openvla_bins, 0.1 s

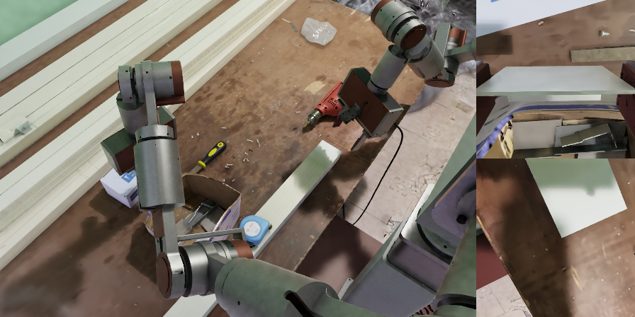R 283 -62 997, -23 64 74, -42 -75 51, 78. L -214 19 912, -8 49 87, 74 -55 38, 57. Camera 914, 0 -57 -82

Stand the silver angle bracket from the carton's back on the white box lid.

128 128 128 128 128 128 231 113 123 129 128 128 128 51
